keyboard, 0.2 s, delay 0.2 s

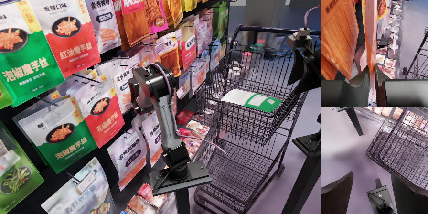R 390 374 575, -75 65 13, 17 0 99, 59. L -101 530 929, 34 2 94, 94 -3 -34, 6. Camera 1431, -7 58 81, 99 12 0

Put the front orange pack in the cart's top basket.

R> z2 L> d8 r3 s5 x6
